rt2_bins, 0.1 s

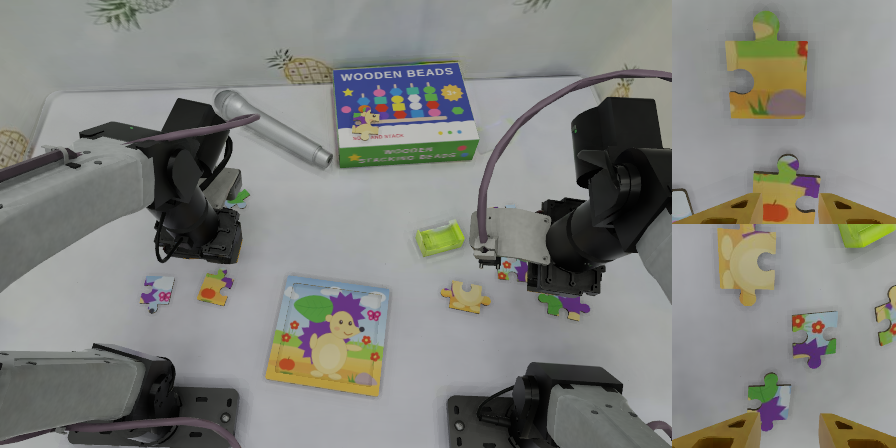R 171 -230 123, 22 3 -97, 97 -12 22, 23. L 211 182 56, 11 -1 -99, -11 -99 0, 23. Camera -77 -8 635, 50 3 -87, 4 -100 -2

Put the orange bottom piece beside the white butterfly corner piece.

0 128 128 128 128 128 128 189 126 131 136 128 128 128 190
